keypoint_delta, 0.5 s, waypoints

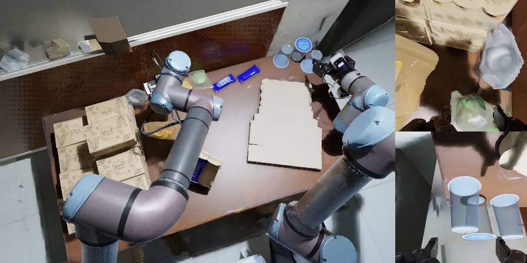R 502 1023 628, -26 50 83, -95 0 -30, 79. L -153 1087 476, -31 95 1, -40 -14 90, 62. Camera 1146, 0 95 30, 100 0 0

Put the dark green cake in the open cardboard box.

R500500500504500501496500499 L497511500497499504502500496
